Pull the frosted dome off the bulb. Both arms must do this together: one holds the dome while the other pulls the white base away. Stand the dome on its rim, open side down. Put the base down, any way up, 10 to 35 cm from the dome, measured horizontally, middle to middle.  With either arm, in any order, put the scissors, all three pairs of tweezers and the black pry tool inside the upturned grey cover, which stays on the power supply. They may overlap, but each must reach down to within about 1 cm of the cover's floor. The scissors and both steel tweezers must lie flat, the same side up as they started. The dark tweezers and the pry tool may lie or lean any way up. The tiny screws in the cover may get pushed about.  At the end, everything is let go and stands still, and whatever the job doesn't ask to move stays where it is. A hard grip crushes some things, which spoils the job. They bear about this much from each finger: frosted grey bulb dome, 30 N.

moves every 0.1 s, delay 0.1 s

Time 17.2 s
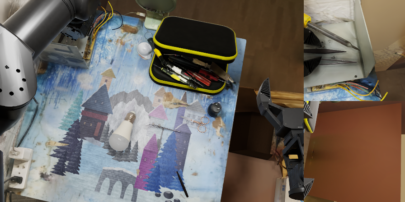C575 R577686316501522598600498500094e570686173 L441723361463589525583544467017e443625284

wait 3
L504488498499502500500
L509477495499503499500
L516473491497507498500
L522478485495512497500
L534490478492518496500
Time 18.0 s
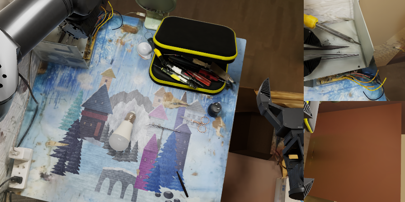C575 R577686316501522598600498500094e570686173 L447716357466591525581542458017e440620284

L536498473491521496500
L539504468491523496500
L538507466492523496500
L540509462492524496500
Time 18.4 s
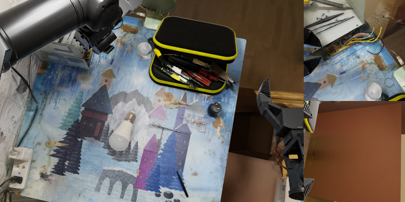C575 R577686316501522598600498500094e570686173 L463716345479595521565530430017e437614284

L541510460492524496500
L541512458493524496505e496504499
L540514457493523496500e498507500
L540518453492523495505
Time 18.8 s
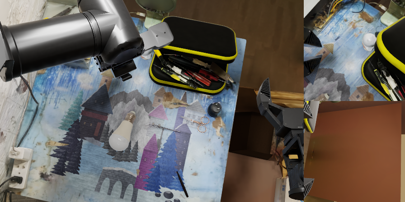C575 R577686316501522598600498500094e570686173 L480720328491598517538519409019e436614284

L538518455492524495500
L538519454492525495500
L535519456493524496500
L531520457494523496500
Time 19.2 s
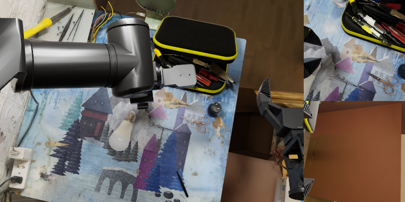C575 R577686316501522598600498500094e570686173 L496727311502600507506507400022e438616284

L530521460494523496500e509515501
L520522470495516498500e507519500
L514521478496510498500
L506512490498505499500
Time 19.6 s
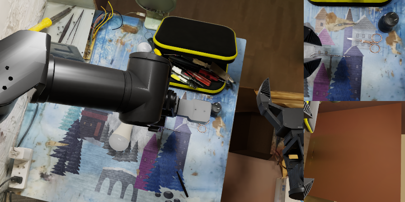C575 R577686316501522598600498500094e570686173 L507735297508600499479501402022e442620284

L499505497
L498501501
L499501500
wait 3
L498511501
L498521501
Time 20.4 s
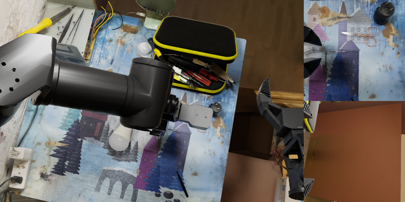C575 R577686316501522598600498500094e570686173 L508738295508600498476500403022e443622284

L497524499
L499521499
L500515500e498517497
L500510499e496515497
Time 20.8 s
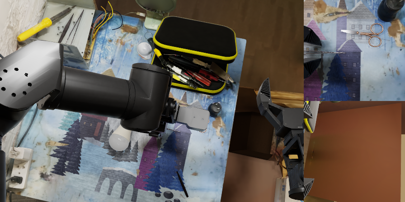C575 R577686316501522598600498500094e570686173 L507745296508600498476500403022e445627284

L500505498500498499478
L498502501500498500478
L498500501500499500485
L499500501500500500493
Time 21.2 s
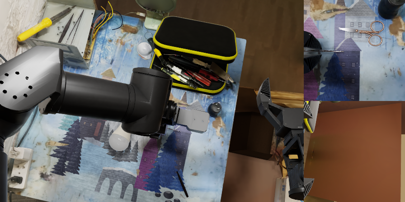C575 R577686316501522598600498500094e570686173 L507748295508600498476500403008e444631283

L499500501500500500493
L499500500500499500493
hold
L498488503500498500493
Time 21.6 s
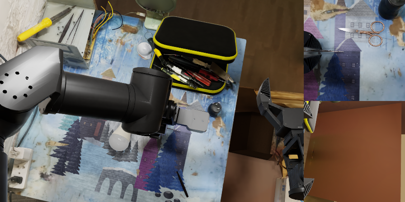C575 R577686316501522598600498500094e570686173 L507748295508600498476500403008e444631283

L497477505500496500493
L492465519503489501493
L486459529504482502493
L480461535504478501493e480494498
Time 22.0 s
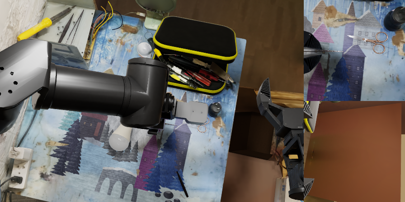C575 R577686316501522598600498500094e570686173 L504739299506600499488500401008e440627283

L477465538504476501493e480498497
L472472537503474501493
L471474538504475500493
L467477544504475500493
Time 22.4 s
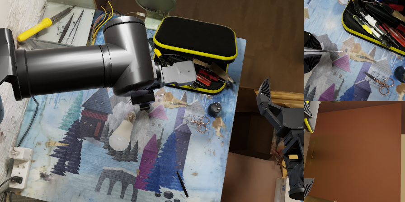C575 R577686316501522598600498500094e570686173 L494726313503600507522506403008e434625283

L466479548504475500493
L469483554506476500493
L471487559507477500493e509490503
L474491560506477500493e520491505
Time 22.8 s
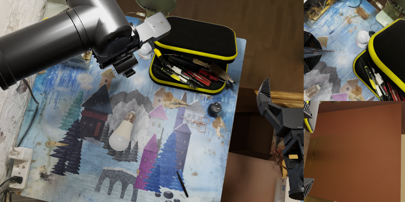C575 R577686316501522598600498500094e570686173 L481719334499599514554512417008e432624282

L475491562507477501493
L473492551505476499493
L470493539503476497493
L465495521501476495493
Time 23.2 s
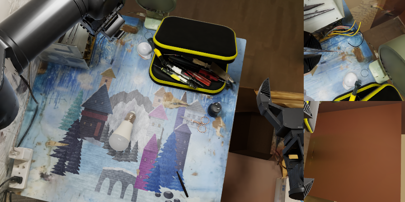C575 R577686316501522598600498500094e570686173 L470715356494598520578517440008e440623284

L463497507499476494493
L463505496497479494493
L466511491497483494493
L480517491498489495493
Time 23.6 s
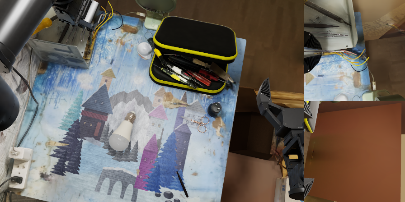C575 R577686316501522598600498500094e570686173 L456715359496598517594510467008e438625284

L488519495499494497493
L499516497
L498512499
L500507500499500500514
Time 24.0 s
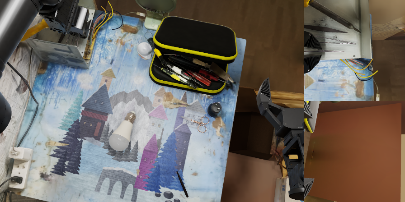C575 R577686316501522598600498500094e570686173 L451722357499599516596505474008e434628282

L503504500499500500510
L502500500500500501508
hold
L503499500
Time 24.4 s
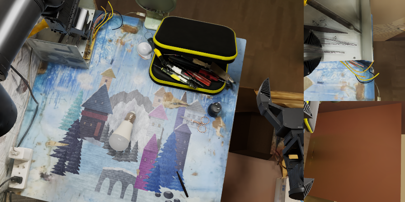C575 R577686316501522598600498500094e570686173 L451723357498599515596506474017e436629283

hold
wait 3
L503488497499501500500
L506476493499502501500
L520471485497504505500
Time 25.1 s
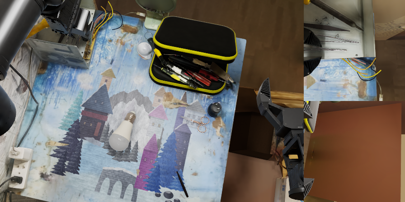C575 R577686316501522598600498500094e570686173 L452722356498599514596506474017e436628283

L534474474495507507500
L549485463493508507500
L552495456491507507500
L550506448490503504500
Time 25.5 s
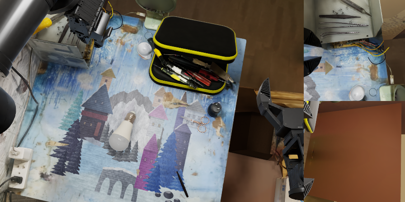C575 R577686316501522598600498500094e570686173 L464711344487599507593514466017e435627283

L547508447492498502500
L537512443493492499500e473507493
L536512441494489497500e470502493
L532512442496487497500
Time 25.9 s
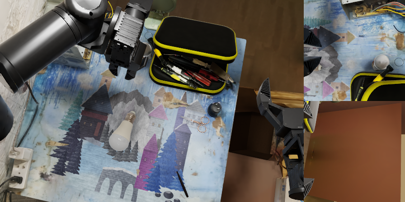C575 R577686316501522598600498500094e570686173 L483714322487599495595511472017e432634281

L535513440497486496500
L535517439497485497500
L538517440498485497500e496513494
L538518441500485498505e505513497
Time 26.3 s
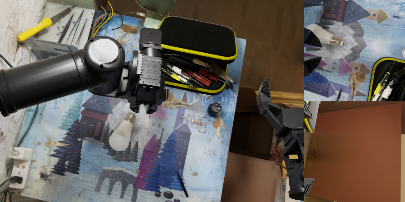C575 R577686316501522598600498500094e570686173 L495719302493599490599507492017e424638277

L535519442501486500505
L538519438502486499505
L536520436504486499500
L533521436505486499500e536525496
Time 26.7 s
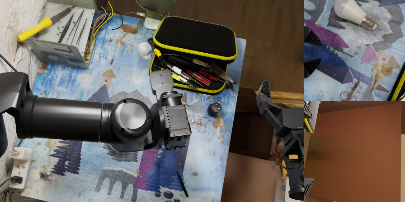C575 R577686316501522598600498500094e570686173 L511727278497600493598504520022e430647275

L531521437506487499500e545523495
L520520455505492500500
L512521466502495500500
L505513486502497500500
